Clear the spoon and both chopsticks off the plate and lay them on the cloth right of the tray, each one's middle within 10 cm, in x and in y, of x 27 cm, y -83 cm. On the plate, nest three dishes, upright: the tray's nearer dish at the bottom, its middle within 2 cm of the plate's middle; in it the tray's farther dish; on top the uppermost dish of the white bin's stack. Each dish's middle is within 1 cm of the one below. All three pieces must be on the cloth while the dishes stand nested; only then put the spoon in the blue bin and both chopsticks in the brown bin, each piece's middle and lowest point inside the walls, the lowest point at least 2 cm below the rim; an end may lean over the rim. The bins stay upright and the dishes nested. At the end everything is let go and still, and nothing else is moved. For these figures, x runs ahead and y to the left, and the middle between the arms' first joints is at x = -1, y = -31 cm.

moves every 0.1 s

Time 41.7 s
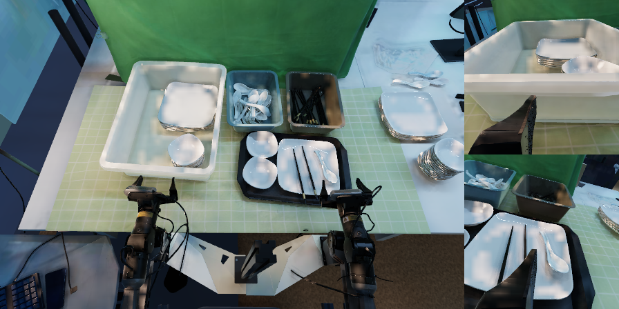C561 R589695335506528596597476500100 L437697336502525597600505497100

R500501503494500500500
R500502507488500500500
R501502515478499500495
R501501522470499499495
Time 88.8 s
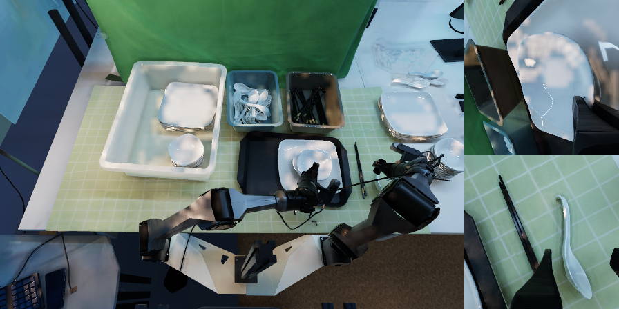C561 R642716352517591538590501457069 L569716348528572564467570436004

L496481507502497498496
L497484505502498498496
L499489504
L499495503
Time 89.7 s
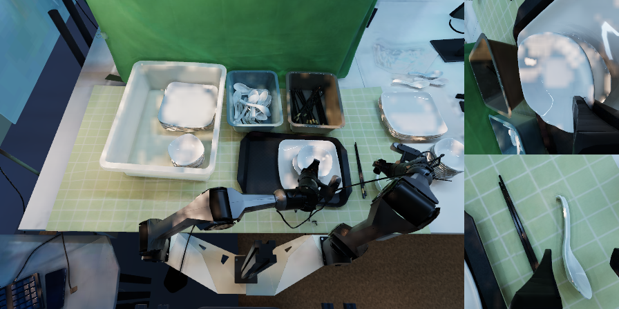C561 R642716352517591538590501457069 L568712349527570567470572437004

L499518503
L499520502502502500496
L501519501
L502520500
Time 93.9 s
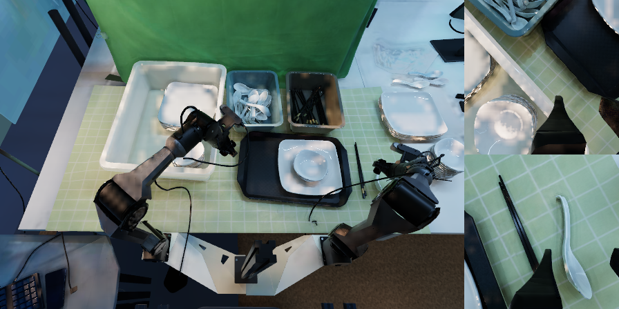C561 R642716352517591538590501457069 L493683361523593529569505428045

L434488501483465478506
L437489501487465477507
L438490501490464477505
L440491501493463477506
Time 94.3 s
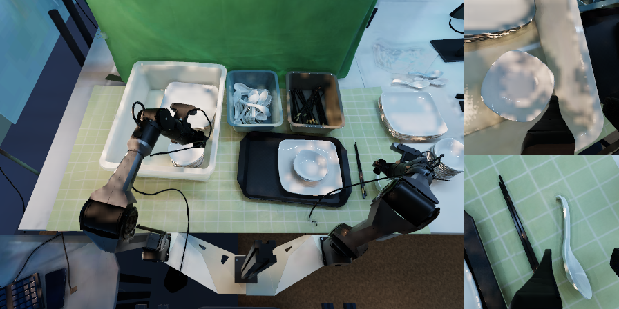C561 R642716352517591538590501457069 L469682363534591525591475467054

L440492502495463477500
L442502502493463478500
L445511502491464478500
L458522501489472480500
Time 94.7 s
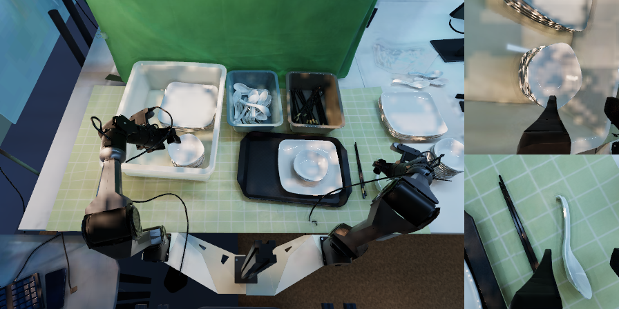C561 R642716352517591538590501457069 L447684364541584535587452514058

L469528501488479482500
L482527501491490487500
L490521500495498492500
L497509501499502496500
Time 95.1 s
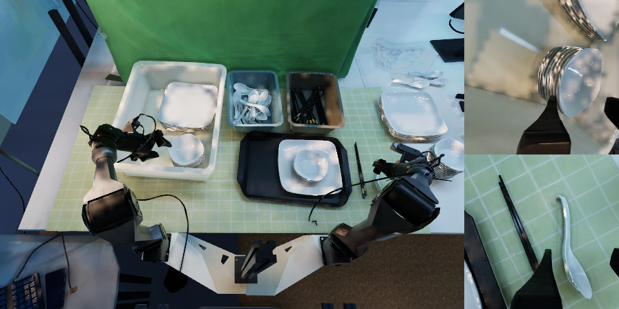C561 R642716352517591538590501457069 L437696363548582532573443537058

L501501501501502498500
L503496501
L503495501
L503494501
L503494502502502500500
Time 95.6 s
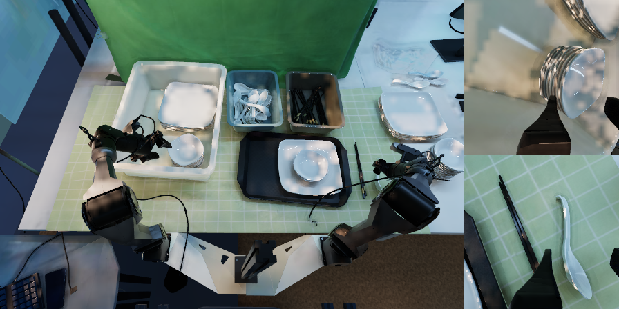C561 R642716352517591538590501457069 L437697363549582532573442537058

L502495501
L502495501
L501496501
L501496501
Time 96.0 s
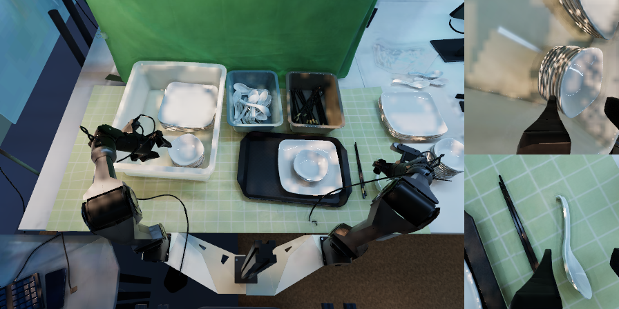C561 R642716352517591538590501457069 L438696364549581532573442536058

L501498500
L500499500
hold
hold
L502509503498502498478
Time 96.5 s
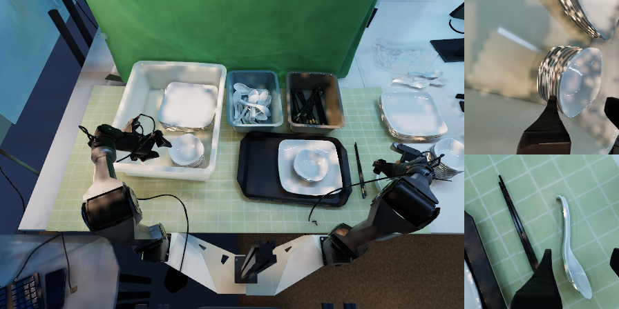C561 R642716352517591538590501457069 L438696364549581532573442536053

L503519506496504496478
L504526508495505495473
L504527509495505495483
L505523508497504496492
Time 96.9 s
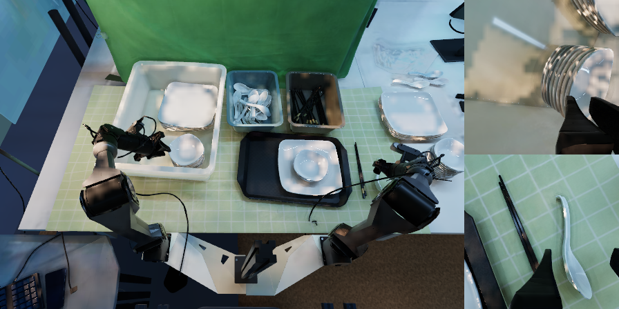C561 R642716352517591538590501457069 L439702365554580526572440535021

L505520508499502498500
L504514506
L502510504
L500508501499499500489
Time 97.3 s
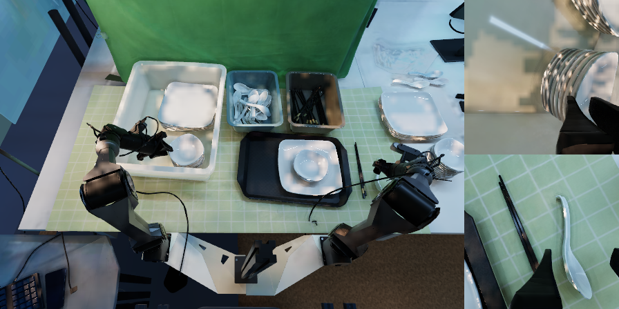C561 R642716352517591538590501457069 L440705367556579525572438533021

L500507500498499500489
L500507499498499500494
L500506499
L500504500
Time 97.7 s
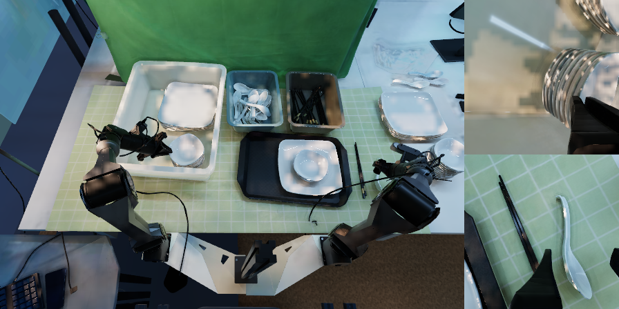C561 R642716352517591538590501457069 L440706367556579525571439534009

L500503500
L500502499
L502503500
L504504502
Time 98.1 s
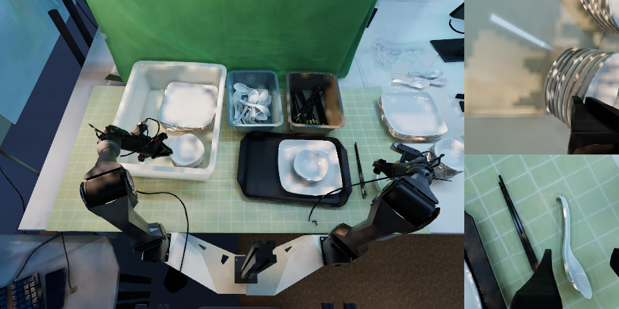C561 R642716352517591538590501457069 L440707367556579524571439534009

L504503502
L502502502
L501501500500500500491
L501501500500500500491
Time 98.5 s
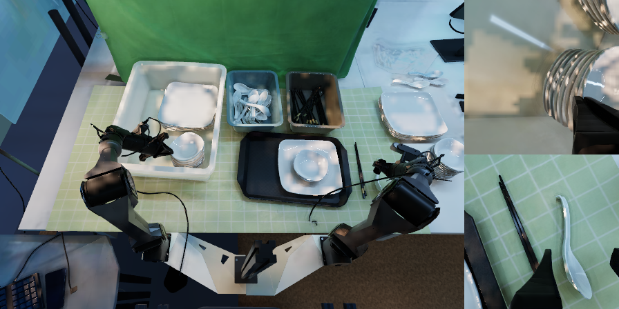C561 R642716352517591538590501457069 L441707368556579525571439534005

hold
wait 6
L500491500
L500482500
L498460502505498503496
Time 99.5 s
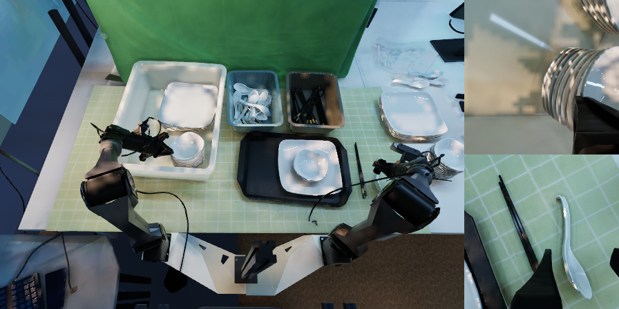C561 R642716352517591538590501457069 L441707368556579524571439535004

L497439504512496507496
L503425504518495509496
L511420502521495509496
L532434497516500506496
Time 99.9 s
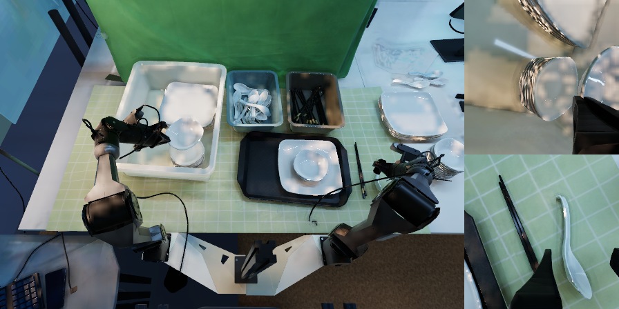C561 R642716352517591538590501457069 L443685369547578540575440528004

L549449494512505503496
L566468491505509500496
L574478491502510498496
L578483491500509497496
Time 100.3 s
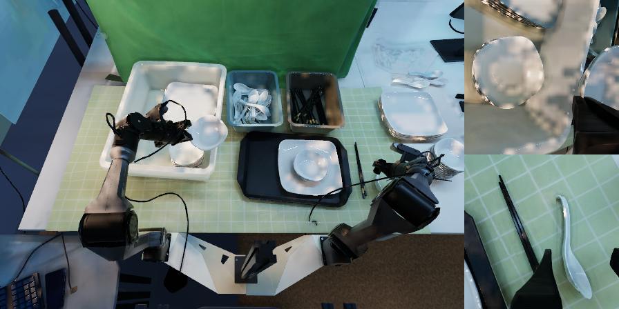C561 R642716352517591538590501457069 L466678365552578536578440517004

L579485492499508496496
L580489494497506496496
L580493496495505496496
L581497497495503496496
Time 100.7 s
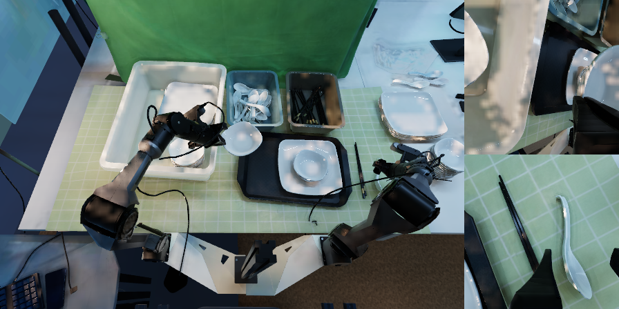C561 R642716352517591538590501457069 L494678361557578524578439514004

L581500498495501496496
L581504499495499496496
L580506500495498496496
L580509501496497495496
